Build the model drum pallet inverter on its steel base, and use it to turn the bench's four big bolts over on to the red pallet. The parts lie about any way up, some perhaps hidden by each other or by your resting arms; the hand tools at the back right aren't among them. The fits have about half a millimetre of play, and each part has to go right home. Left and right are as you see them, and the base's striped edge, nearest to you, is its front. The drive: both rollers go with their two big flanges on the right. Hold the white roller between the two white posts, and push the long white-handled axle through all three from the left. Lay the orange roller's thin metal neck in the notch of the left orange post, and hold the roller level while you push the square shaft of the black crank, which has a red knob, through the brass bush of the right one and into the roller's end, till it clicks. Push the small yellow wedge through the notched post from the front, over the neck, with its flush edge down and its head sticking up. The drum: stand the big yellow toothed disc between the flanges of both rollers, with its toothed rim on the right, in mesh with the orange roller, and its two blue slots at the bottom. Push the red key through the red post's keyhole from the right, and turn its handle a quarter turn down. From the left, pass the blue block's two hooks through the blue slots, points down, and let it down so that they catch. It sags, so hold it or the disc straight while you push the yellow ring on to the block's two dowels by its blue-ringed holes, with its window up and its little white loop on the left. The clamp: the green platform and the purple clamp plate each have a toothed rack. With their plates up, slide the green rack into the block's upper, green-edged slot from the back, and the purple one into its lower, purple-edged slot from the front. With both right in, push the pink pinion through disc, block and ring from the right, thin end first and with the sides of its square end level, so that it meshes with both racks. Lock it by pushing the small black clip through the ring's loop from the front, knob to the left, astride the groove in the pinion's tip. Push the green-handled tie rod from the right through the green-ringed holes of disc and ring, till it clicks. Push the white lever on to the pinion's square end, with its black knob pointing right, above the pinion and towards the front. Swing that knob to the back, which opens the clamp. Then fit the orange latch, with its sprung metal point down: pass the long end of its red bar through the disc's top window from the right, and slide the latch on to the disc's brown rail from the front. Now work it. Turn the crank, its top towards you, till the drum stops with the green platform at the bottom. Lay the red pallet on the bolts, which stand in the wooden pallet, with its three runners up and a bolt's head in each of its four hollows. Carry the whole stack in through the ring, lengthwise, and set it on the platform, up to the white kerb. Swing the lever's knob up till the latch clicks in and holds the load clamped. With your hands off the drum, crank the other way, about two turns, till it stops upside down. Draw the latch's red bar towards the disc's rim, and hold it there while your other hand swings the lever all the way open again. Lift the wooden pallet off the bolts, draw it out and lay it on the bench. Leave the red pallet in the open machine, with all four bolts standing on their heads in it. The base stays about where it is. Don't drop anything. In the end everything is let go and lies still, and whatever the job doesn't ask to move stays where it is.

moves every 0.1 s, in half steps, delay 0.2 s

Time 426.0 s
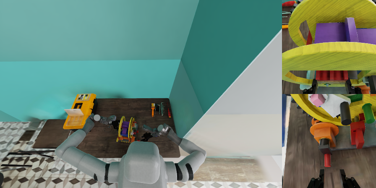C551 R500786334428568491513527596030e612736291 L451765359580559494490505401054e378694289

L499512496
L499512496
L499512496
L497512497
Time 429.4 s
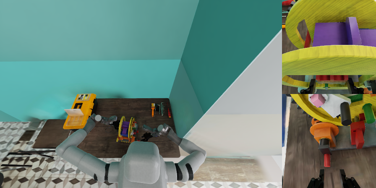C551 R500786334428568491513527596030e612736290 L453766358580559494490504401063e378693290

R495482508510500511500 L485498499
R487466517519502523500 L468496501
R488460519520504525500 L446492509
R487462517520502525500 L432488512
R488460519520502527500 L455492510
R488462519520502525500 L483496506
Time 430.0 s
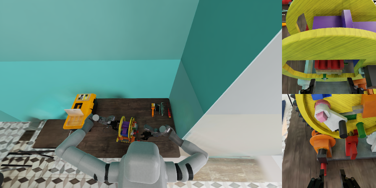C551 R497777339416555501510514598030e614735286 L444765358580559493489503401063e378693289

R489466517519502523500
R491472516516502520500
R495482515512504515500
R497490510505502507500
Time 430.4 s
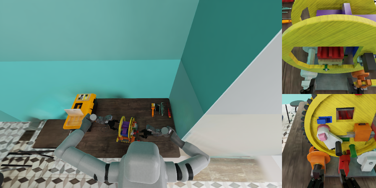C551 R494769342408539508510502600030e615736283 L442764359580559494490503401063e377693289

R498492505505500507500
R496488508507502508500
R495488508507502508500
R494488507505500509500 Le501488504
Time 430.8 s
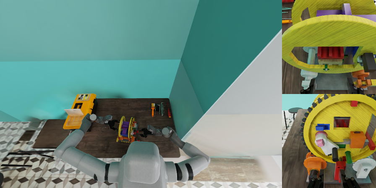C551 R494767344406533511511497599030e615737282 L442764359580559494490504401063e377692289

R495488508505502509500 Le501488504
R496488508505502509500
R498492505504500505500
hold
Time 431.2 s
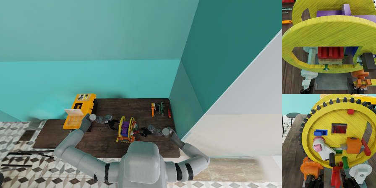C551 R493764345405527513512494599030e615738281 L442764359580559494490504401063e378691289

hold
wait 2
R482502502
R469506503503502501500
R467508502
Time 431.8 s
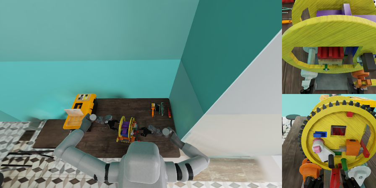C551 R492764346404526514512493599030e614739282 L442764359580559494490504401063e378691289

R474510499
R481506501
R485506501
R485506501
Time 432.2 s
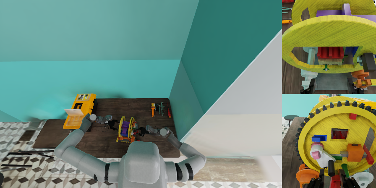C551 R486765346404525514513492599030e610742283 L442764359580559494490504401063e378691289

R485508501
R485506501
R485506501
R489504500
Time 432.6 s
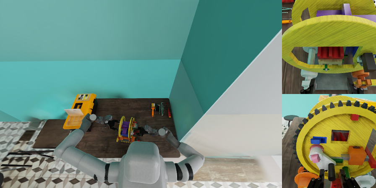C551 R484766347404525514513492599030e608743284 L442764359580559494490504401063e378691289

R495504498500500500470
R499504498500500500470
R499504498500500500482
R499504498500500500487
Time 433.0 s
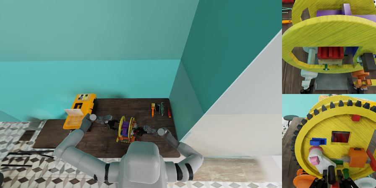C551 R482766347404525515513491599015e607744285 L442764359580559494490504401063e378691289

R499504498497500499487
R499504498497500499487
R499504498
R499504498
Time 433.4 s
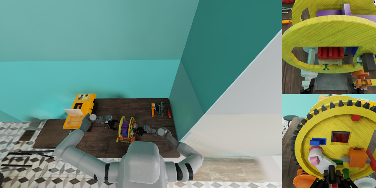C551 R482766347404525515513492599015e607744285 L442764359580559494490504401063e378691289

R499504498
R501504497
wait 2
R501498502515500499490
R502492506530500495490
R502490506534500494490
R501490504535500496490
R501490504535500496490
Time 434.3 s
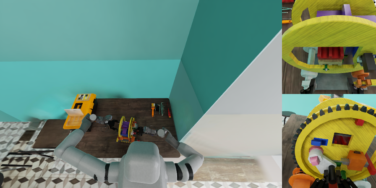C551 R482764348405524519512474596015e608743285 L442764359580559494490504401063e378691289

R501490504534500494490
R503488503535500496490
R503488501535500496490
R503488501535500496490
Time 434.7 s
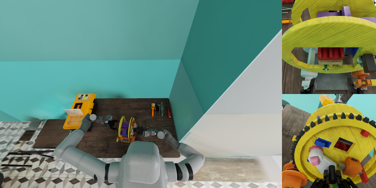C551 R482762349406522524511453587015e609742284 L442764359580559494490504401063e378691289

R503488501533500496490
R502488499533502496490
R502486499535502496490
R501486497534500494490
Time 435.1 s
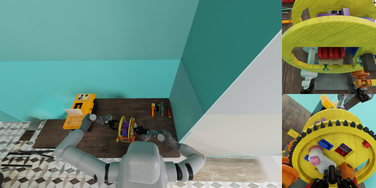C551 R482759349406517530509429570015e610741284 L442764359580559494490504401063e378691289

R501488497534500494490
R501488497535500496490
R501488497533500496490
R500488496533500496490
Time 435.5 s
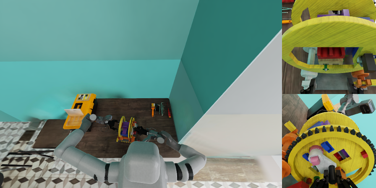C551 R482756349407513534506413549015e611741283 L442764359580559494490504401063e378691289

R502486493535500496490
R502484493535500496490
R499482492535500498490
R499480492535500498490e498506490
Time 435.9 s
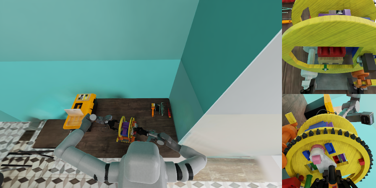C551 R483755348407508537502403526015e612741282 L442764359580559494490504401063e378691289

R498478490535500498490
R498476488536500500490
R495476487536498500490
R497480491520498503490
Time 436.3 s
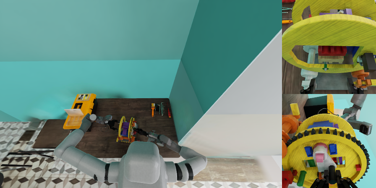C551 R483753347408502539498400500014e612741280 L442764359580559494490504401063e378691289

R499484496506500504490
R498488501491500505490
R499490503481500507490
R499492503477498506490
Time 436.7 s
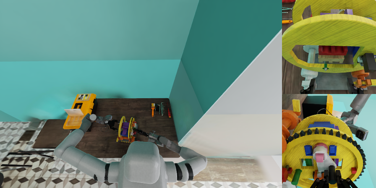C551 R483753346408500539498400494014e612741280 L442764359580559494490504401063e378691289

R497494503477498506490
R497496503477498506490
R500498504476498505490
R499498503485500501490
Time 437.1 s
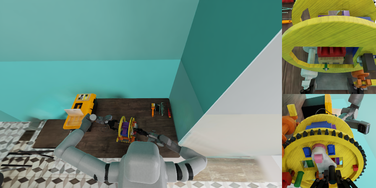C551 R483753347408503538501401510014e612741280 L442764359580559494490504401063e378691289

hold
hold
hold
hold
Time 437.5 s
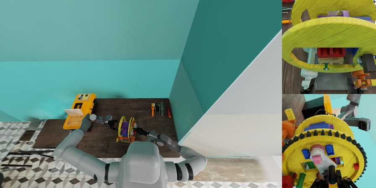C551 R482753347407505538502402518015e612741281 L442764359580559494490504401063e378691289

R501500502501500502516
R501500502501500502516
R500500500500500500512
hold
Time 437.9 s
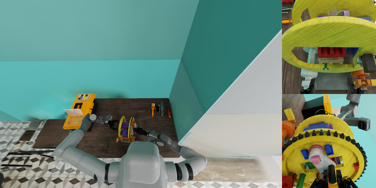C551 R483753348408504538503402518027e612741281 L442764359580559494490504401063e378691289

hold
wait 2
R515498494
R530496489
R550498479
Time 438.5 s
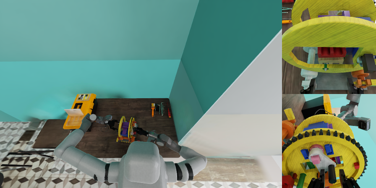C551 R483753347408505538503402518029e613740279 L442764359580559494490504401063e378691289

R561500473
R550518492485500499500
R534534511470502500500
R531538514468500501500
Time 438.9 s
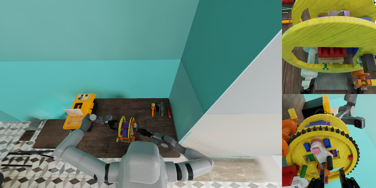C551 R493753344407506538503403523029e619734276 L442764359580559494490504401063e378691289

R534538507468496499500
R534538500467496497500
R530536493467498497500
R524538485466500495500
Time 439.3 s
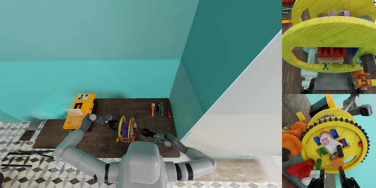C551 R499760345407514533503412547029e622730274 L442764359580559494490504401063e378691289

R520540480466502495500
R516538473466506495500
R510540471466506493500
R507538468466506493500
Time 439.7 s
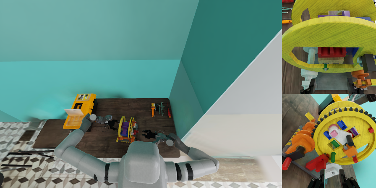C551 R503768342408525531503426567029e624727273 L442764359580559494490504401063e378691289

R506538470466508493500
R503538469466508495500
R502538470466510495500
R495540470466510495500
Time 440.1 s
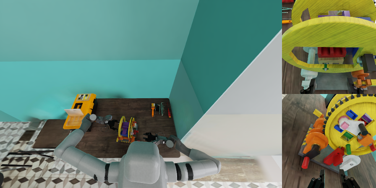C551 R505775336411536528504445583029e625726272 L442764359580559494490504401063e378691289

R492536471471508496500
R492524479482506498500
R487518488487504500500
R485518493487504500500
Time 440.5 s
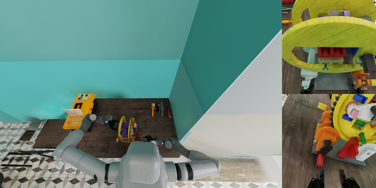C551 R504782332414544527509461592029e624727271 L442764359580559494490504401063e378691289

R485518495489502500500
R488516496491502499500
R490514497493502498500
R490512497493502498500
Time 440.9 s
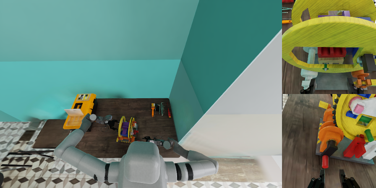C551 R501785330415546525511469594029e622730272 L442764359580559494490504401063e378691289

R490512497493502498500
R490512497494502500500
R495508498
R500506500
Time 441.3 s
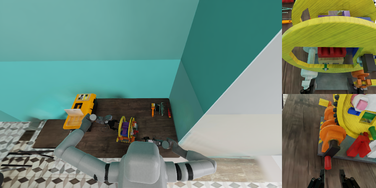C551 R499787330416548524512473596029e621732273 L442764359580559494490504401063e378691289

hold
hold
hold
hold
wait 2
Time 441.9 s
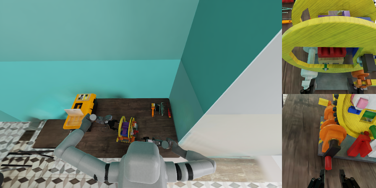C551 R499788330416548524512474596029e620733273 L442764359580559494490504401063e378691289

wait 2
R489506500490500502500
R478512499478500504500
R474512505480500503500
R477510508487500500500
R481508507492500501500
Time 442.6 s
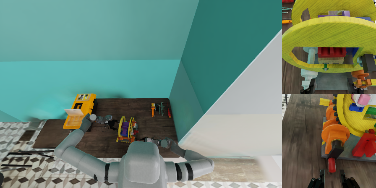C551 R496790329415549518513486598029e618736275 L442764359580559494490504401063e378691289

R487506505
R488508502
R488508502497500499500
R488508502
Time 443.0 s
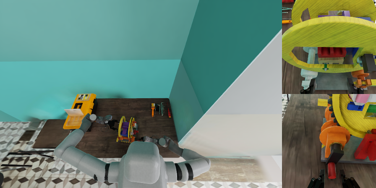C551 R493792330414549516513490599029e615739277 L442764359580559494490504401063e378691289

R487506505
R491506503
R496504501500500500471
R501502502502502499471
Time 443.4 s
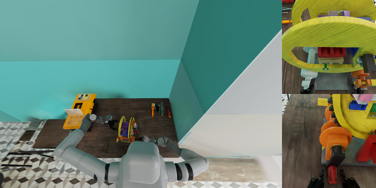C551 R490793330414549515513491599029e613741277 L442764359580559494490504401063e378691289

R501500502502500499484
R500500500500500500486
R500500500500500500486
R500500500500500500486
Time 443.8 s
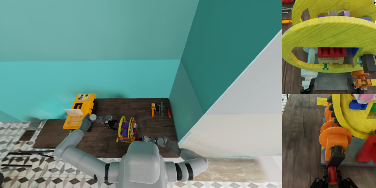C551 R490793331415550516513490599016e613741277 L442764359580559494490504401063e378691289

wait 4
R498496488 L493498498
R495494476 L487494499
R495486468 L477490500
R495480468 L470488500
R497474474 L474490499
R497470480 L481492501
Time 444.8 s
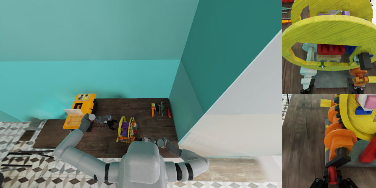C551 R490791327415550517513490599016e614740276 L438763358580559493489503401063e377691288

R498468488 L488494502
R500468494 L494496502
R500466500
R500466506
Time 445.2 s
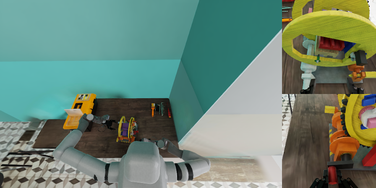C551 R489786324415550516513491599016e616739276 L436762358580559493489503401063e377691287

R503468514
R502470518
R503474525
R505478530
